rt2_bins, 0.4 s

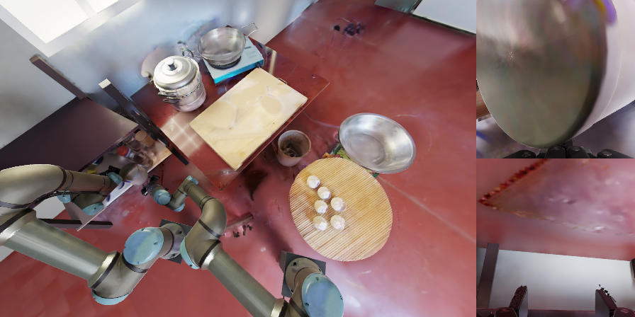R 259 682 -11, 26 81 -53, -95 31 1, 59. L 291 821 69, 68 -10 -72, -69 23 -68, 0. Camera 158 -78 1029, 34 17 -93, 22 -97 -10

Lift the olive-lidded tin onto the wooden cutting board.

0 131 137 124 128 128 128 82 128 128 128 128 128 128 255
